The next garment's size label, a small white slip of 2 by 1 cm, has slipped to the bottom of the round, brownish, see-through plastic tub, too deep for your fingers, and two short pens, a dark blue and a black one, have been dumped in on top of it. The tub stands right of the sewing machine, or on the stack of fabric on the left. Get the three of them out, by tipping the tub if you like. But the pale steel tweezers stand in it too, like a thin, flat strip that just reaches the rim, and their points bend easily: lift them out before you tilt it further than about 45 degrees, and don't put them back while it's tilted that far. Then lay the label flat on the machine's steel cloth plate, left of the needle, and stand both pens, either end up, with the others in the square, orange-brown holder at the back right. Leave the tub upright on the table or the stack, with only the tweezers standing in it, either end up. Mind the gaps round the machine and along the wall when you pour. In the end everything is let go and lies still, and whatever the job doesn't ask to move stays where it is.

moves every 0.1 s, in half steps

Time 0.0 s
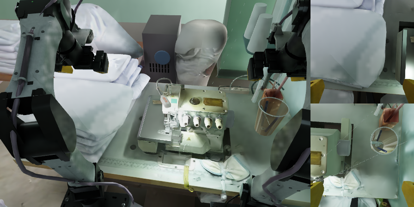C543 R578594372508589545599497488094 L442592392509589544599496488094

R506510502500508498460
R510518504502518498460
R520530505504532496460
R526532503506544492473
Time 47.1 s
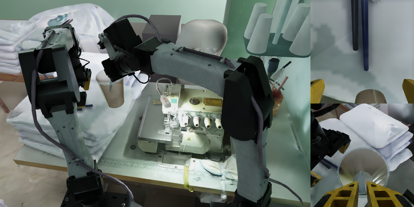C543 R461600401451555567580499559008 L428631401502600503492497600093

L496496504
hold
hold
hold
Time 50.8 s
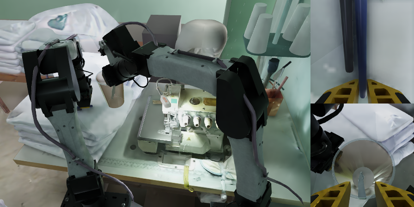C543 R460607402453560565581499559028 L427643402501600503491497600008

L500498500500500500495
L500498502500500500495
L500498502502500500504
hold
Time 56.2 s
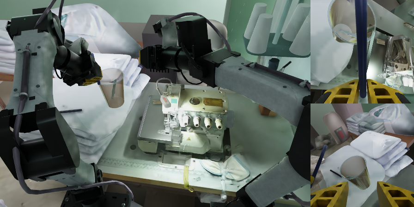C543 R490585396433528569574531560033 L451596384540579546588452506008

R533502479495488518500 L576496507526550499500
R533502479497488518500 L576498507526548499500
R533502479497486518500 L576498507526548499500
R535504478497486518500 L578500505526548499500
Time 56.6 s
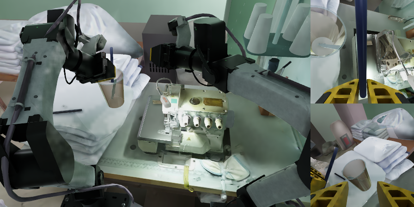C543 R498582395429518568569536563033 L463595387551571548586456473008

R535504478497486516500 L578500505526548501500
R533506477499484514500 L578502505526546501500
R533504477499484514500 L578502505526546501500
R533506477499482514500 L576502503526546501500
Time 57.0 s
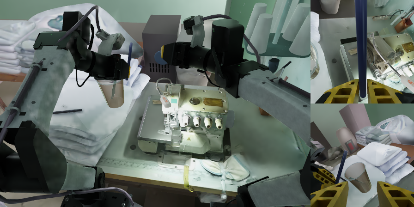C543 R506579393426510567565538566033 L475594389561564547577465447008

R533506477499482512500 L576502503526546501500
R533506477501482512500 L576504501526548503500
R533506477501482512500 L578504501526548503500
R533508477498482510500 L578506503526548503500
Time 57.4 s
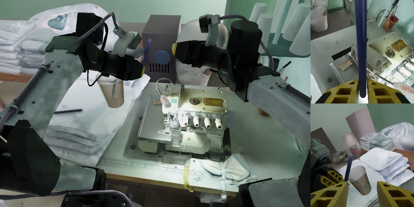C543 R514576392424501565560538570033 L487592390570557543563478425008

R529510477496482510500 L572512505522544503500
R523510477496482510500 L564516503518540503500
R519512479496484508500 L556514502514536503500
R509518484492486506500 L540514500508526504500
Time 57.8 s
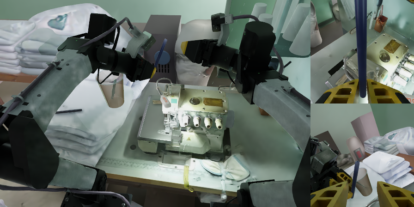C543 R519574390421496562556538574033 L495593391576553536549489413008

R507518486492488504500 L536512500506522502500
R507518488494488504500 L534506503506520500500
R510516490494490504500 L536508502504520500500
R510518490494490504500 L534510503504520502500
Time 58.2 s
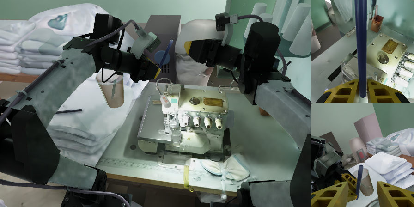C543 R521573389420493559553538576033 L499593391578553533542494410008

R508520490492492504500 L534506503506518500500
R510520492492492504500 L534502503506518500500
R508520492492492504500 L532502501504518500500
R506518494492492502500 L526506501502514500500
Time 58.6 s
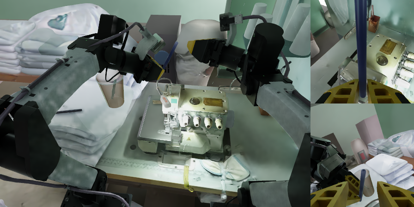C543 R522572389419491558552538577033 L502594391580552531537498407008

R502522494492494500500 L522500503500512498500
R500522496492494500500 L518498501500510498500
R500522496492494500500 L516500501498508498500
R500522496492496500500 L516498501498506498500
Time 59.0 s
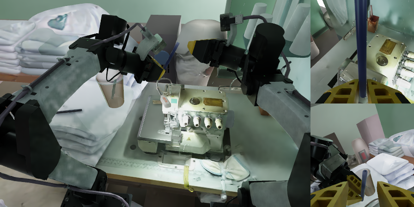C543 R522573388419492558551538577033 L502594392580552530535499406008

R500522498492496500500 L516498501498506498500
R500518498494496500500 L514496501
R500512500 L508490502
R498508500 L504486502
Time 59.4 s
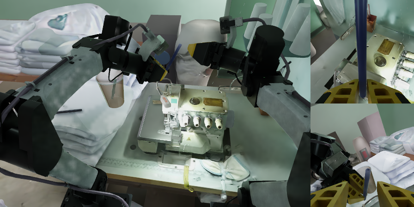C543 R522574388418493556549540577033 L504595392581552527533497406008

R498506502 L502488502
R500504502 L502496502
hold
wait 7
R490500510498502504500
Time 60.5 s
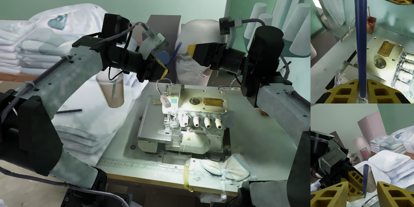C543 R522575388417493556549540577033 L504593392581551527533498406008

R481502519496502508500
R473504525494504508500
R471504525492504506500
R475498523496506504500
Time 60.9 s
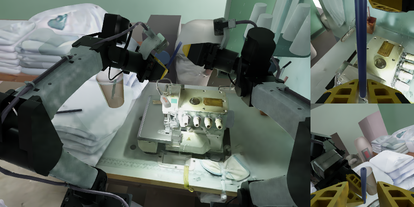C543 R519577391417492556547544576033 L504593392581551527533498406008

R479490521500506504500
R481482517502506504500
R483478517504504504500
R483474515504504504500
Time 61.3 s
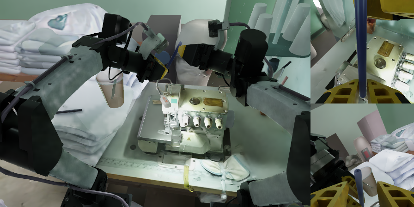C543 R516579393418493557548546575033 L504593392581551527533498406008

R483472515504504504500
R486466511506504504500
R490462508508504502500
R494460506510504502500
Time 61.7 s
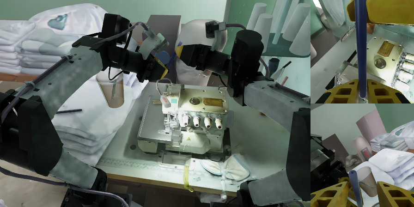C543 R515580394418493557548548574033 L504593392581551527533498406008

R494460504510502502500
R494464504508502502500
R494464502508502502500
R496472500508502502500
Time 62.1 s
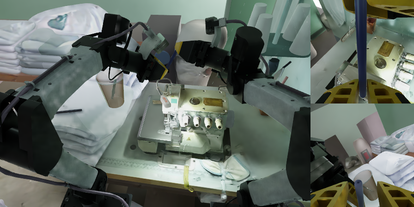C543 R514577395419491558548546575033 L504593392581552527533498406008

R498484500
R498492500
R498492500
R500496498
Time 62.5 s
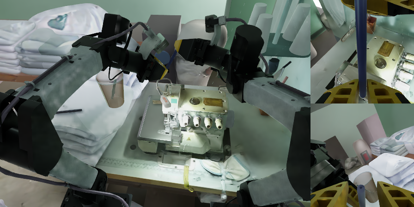C543 R514575395419491558548545575033 L504594392581552527533498406008

hold
hold
hold
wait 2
R500500500500500500494
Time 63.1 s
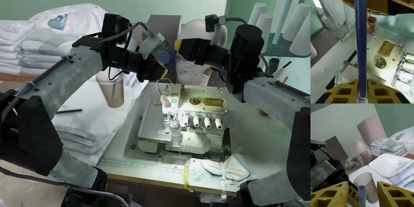C543 R514575395419490558548545575032 L504594392581552527533498406008

R500500500500500500494
R500500500500500500488
R500500500500500500488
R500500500500500500488
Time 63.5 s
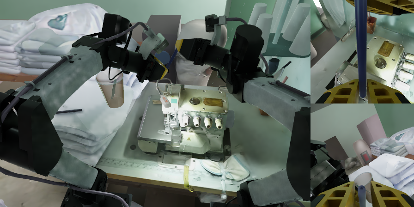C543 R514575395419490558548545575016 L504594392581552527533498406008

R500500500500500500490
R500500500500500500492
R500500500500500500495
R500500500500500500495
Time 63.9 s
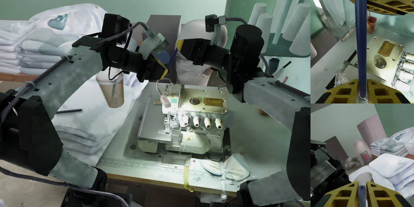C543 R514575395419490558548545575008 L504594392581552527533498406008

R500500500500500500495
R500500500500500500504
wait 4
L500500498500500500523
L500500498500500500523
L500500498500500500514
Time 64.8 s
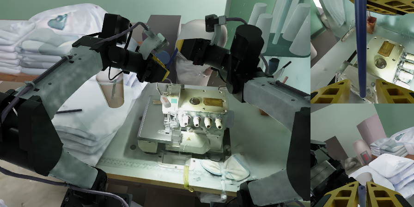C543 R514575395419490558548545575008 L504593392581552527533498406029

hold
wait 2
L476490491498498500500
L451478484496494500500
L433476483490482496500
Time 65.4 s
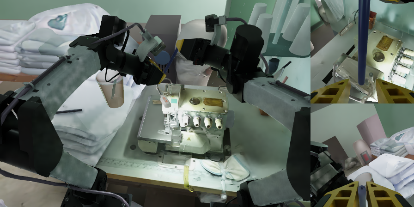C543 R514575395419490558548545575008 L501596390580555526535493407029

L431466489490472492500
R511496487500504498500 L438476491484466491500
R525492477502510498500 L440490495476462491500
R544484460504518496500 L440502499472458491500
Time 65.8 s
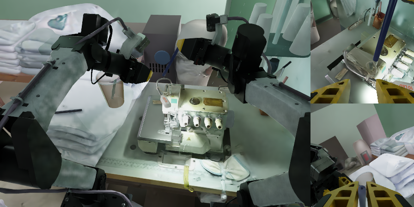C543 R515573392420490559549545575008 L490593389575555535551484415029

R560486451506526494500 L438510501470454493500
R568498453504532490500 L438514499468454493500
R570504459502534490500 L436520499466452493500
R573510465501534488500 L436522499466452493500
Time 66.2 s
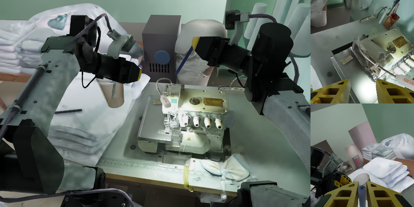C543 R525567382429490569561541568008 L480595389568560543568471433029

R573514471501534488500 L436520499466452493500
R573522477501534488500 L436520499466452495500
R571526483501534488500 L436516499468452495500
R572534491499534488500 L434510501472452495500
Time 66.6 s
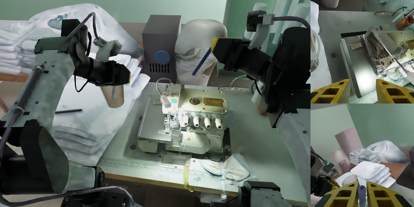C543 R536564376441489580574535558008 L470600387559567545580459457029

R572538495497532488500 L434504503474450495500
R574546503495532488500 L434502505474450495500
R572552507493530488500 L436504505472452495500
R569556513493528486500 L434508505470452495500
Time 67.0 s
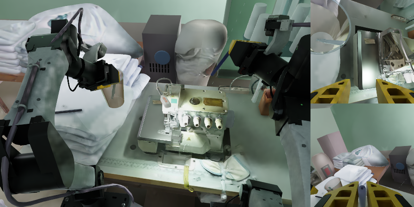C543 R548566375457490590585530544008 L460602386549573547586452484029

R567558515493528486500 L434508505470452497500
R569564523493528486500 L434508505472452497500
R571570527491528488500 L434508505474452497500
R574572535491528488500 L434510503472450497500
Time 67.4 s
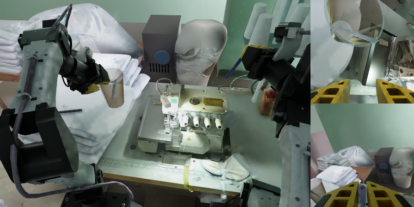C543 R557570376469493595591525532008 L452604386541579545586450509029

R576576543491530488500 L434510503472450497500
R578582549489532488500 L436512503472450497500
R582584548490532490500 L436514503472450499500
R584584546490534490500 L438516503472448499500
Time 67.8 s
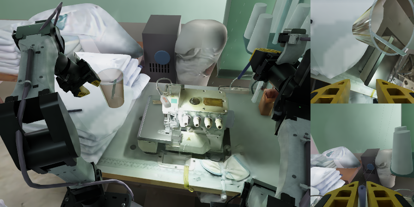C543 R567577383481494598596519520008 L444607386532586540580453536029

R584584542488534491500 L436516505472448499500
R582586540488534491500 L438518505472446499500
R582582538489536488500 L438520505472446499500
R582584538490536490500 L442522505472446499500
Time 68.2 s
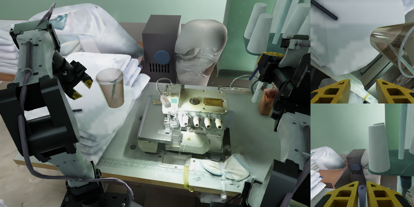C543 R579586391498495600599513503008 L435611386524592533566460564029

R584588536488536491500 L442524507472446501500
R584586534488536491500 L446526508474444501500
R585586530488536491500 L446528510474444503500
R583588530488536491500 L450530512474442503500
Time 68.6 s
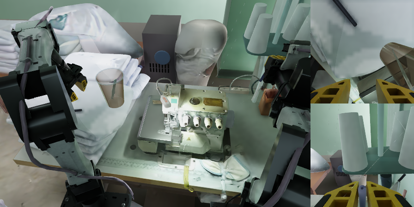C543 R591593399513495599599508487008 L429616388517595525548470582029

R583590528486536493500 L453534516474442505500
R579592531486534493500 L457540518476440507500
R577590531486532493500 L461542524476440507500
R566584533488526495500 L465540526480444509500
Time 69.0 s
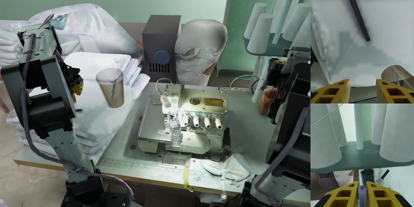C543 R600602405526496597597504475008 L425621390512598516527481594029

R553570532488520497500 L471534525482450509500
R543552528492516496500 L475526519486458509500
R529524519496510496500 L479514513490468508500
R523516519498508496500 L483512513492474508500
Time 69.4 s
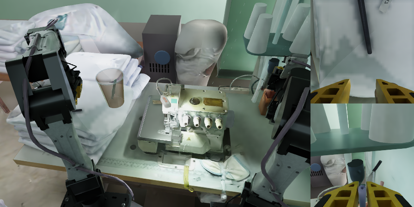C543 R607611410533500594594502467008 L423627393506599509507490599029

R519516519498506496500 L483512513492478506500
R517520521 L485512513492480506500
R513522519 L484512511494482506500
R509518520 L484510509494482506500
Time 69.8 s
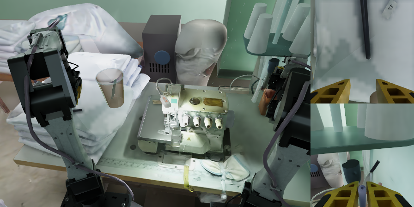C543 R609613412535499594594502465008 L422629394505600507499494600029

R507516520 L484508509494484506500
R507518518 L486510511494484506500
R507518518 L486510509494486506500
R505514514 L488506507496490504500
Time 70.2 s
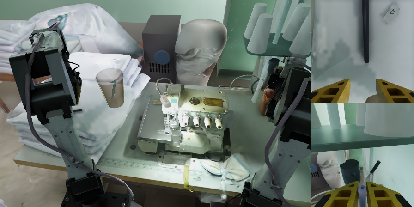C543 R610614414535499594594502465008 L422630395504600505493496600029

R502510510 L488504505496492504500
R502508506 L488500505498494504500
R502508506 L490500502498496504500
R502508506 L490500502498496504500
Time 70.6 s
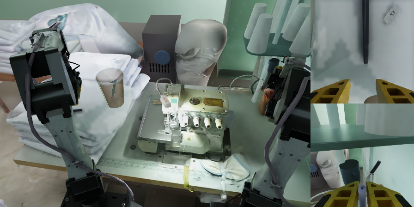C543 R610615415535500594594501465008 L422630396503600505491496600029

R500508504 L490500502498496504500
R500504502 L490502500
L494502498
L496500498
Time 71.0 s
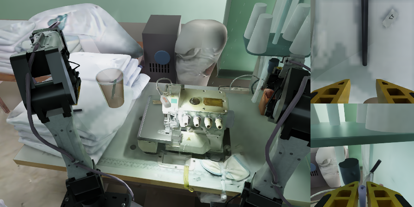C543 R610616415536500593593500464008 L421631396502600504490496599029

hold
hold
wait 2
R500518500 L498510502
R498534502 L496520502
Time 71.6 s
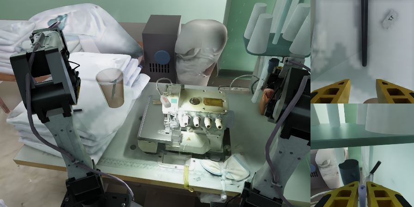C543 R611616416536498593593500464008 L420631397501600504490496599029

R496564502 L496534500
R494582498494498504500 L496544494
R492592494492498506500 L499550486492502498500
R489576488490498506500 L499540484492502498500
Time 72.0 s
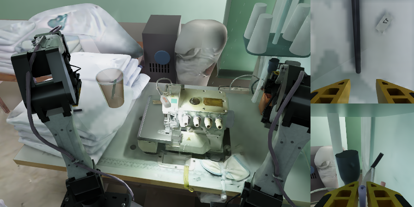C543 R611622418535495593593499464008 L420634398500600507490493599029

R490566492486498507500 L499536484492502498500
R492554494486498507500 L499534484494502498500
R492554498488500507500 L499534484494502498500
R494550498488500507500 L501532482494502498500
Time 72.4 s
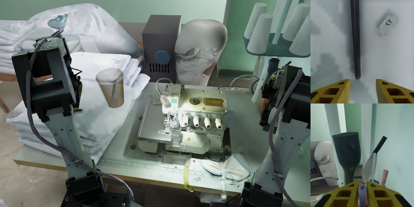C543 R611630418535501594594500465008 L420637398500600506490494599029

R494542498490500504500 L499530484494502498500
R498532498492500504500 L499528484494502498500
R498530500492500504500 L499528484494502498500
R498528502492500502500 L501528482494502498500
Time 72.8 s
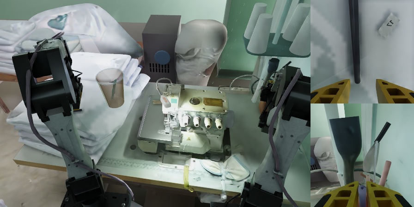C543 R611634419535504594594500465008 L419639398500600506490494599029

R498524504494500502500 L501528482492502496500
R498518502 L501524482494502496500
R498514500 L499522484494502498500
R498508498 L499518484494502498500
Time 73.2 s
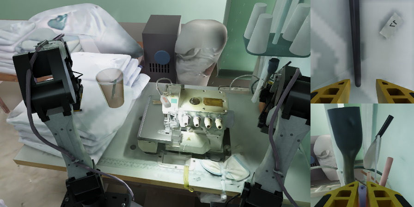C543 R610636419535505593594500465008 L419640398500600506490494599029

R500508498 L499518484494502498500
R498508498 L501518484494502498500
R498508498 L501516484494502498500
R498508498 L499512488
R500506498 L498508492
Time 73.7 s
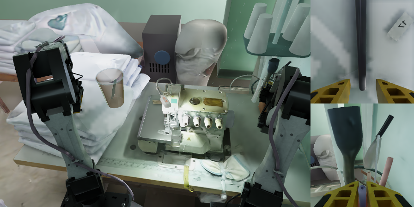C543 R610636419535505593594500465008 L420642397501600504490496599029

R500506498 L500506496
R500504498
hold
hold
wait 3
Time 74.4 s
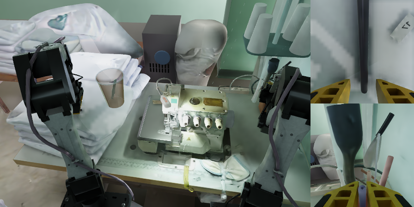C543 R610636419535506593594500465008 L419642396501600503491497600029

R500502498498500500521 L500500500500500500494
R500502498498500500521 L500500500500500500494
R500500498500500500512 L500500500500500500488
L500500500500500500488
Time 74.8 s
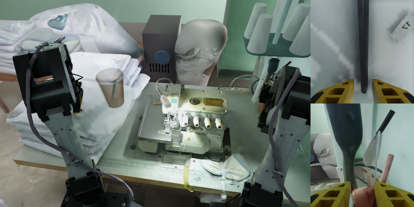C543 R610637419535507593594500465028 L419642396501600503491497600017

L500500500500500500489
L500500500500500500492
L500500500500500500494
L500500500500500500495
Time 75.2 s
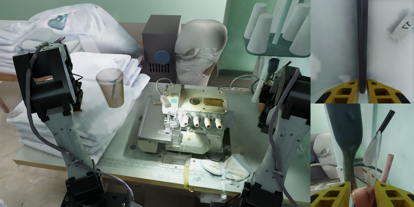C543 R610637419535507593594500465028 L419642396501600503491497600008

L500500500500500500495
L500498500500500500495
L500498500500500500504
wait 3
R493494486500500500506 L502470498502502500500
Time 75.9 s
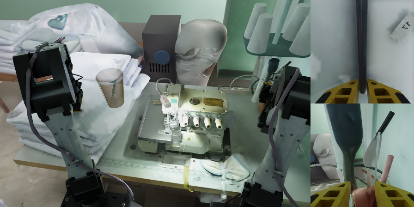C543 R610637419535507593594500465028 L419642396501600503491497600008

R489486472500500500506 L502442496
R484472457 L506414496512516499500
R482450449 L506396502524530503500
R484458459 L508406500526530503500
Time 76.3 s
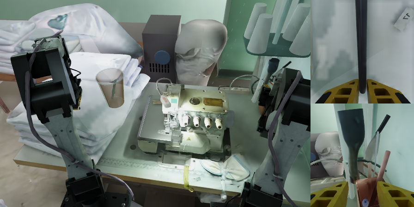C543 R607634412535507593594500465033 L420635393502600501499499600008

R480460459502496500500 L512406497530536501500
R472464455500492504500 L516412491530542499500
R458452460502484506500 L521410485532548499500
R449442470506476506500 L525408483534552499500
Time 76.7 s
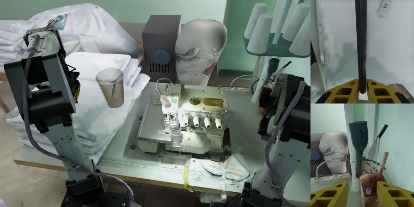C543 R602628405532508594595501468033 L422625391503599512519488597008

R441448481506472510500 L531412483534554499500
R439456487505470512500 L533418483532554499500
R438460491505468514500 L541426486532554499500
R434460491505466514500 L544430488534554499500
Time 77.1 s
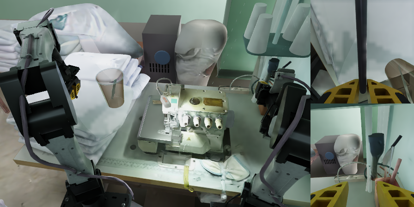C543 R595622403521508598598505479033 L425617388507598521539478589008

R430458491505466514500 L552434490536556500500
R430458491505466514500 L558440487534556501500
R426456493505466514500 L564450487532556501500
R426454493505464514500 L568458491532556501500
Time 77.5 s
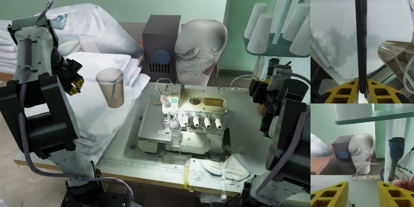C543 R585616401504508600599512495033 L431609387513593534563466570008

R426450495505464514500 L572462495534554501500
R428444495505464512500 L574464497534554501500
R428436497507464512500 L578464495534554501500
R430424497510466510500 L578468497534554503500
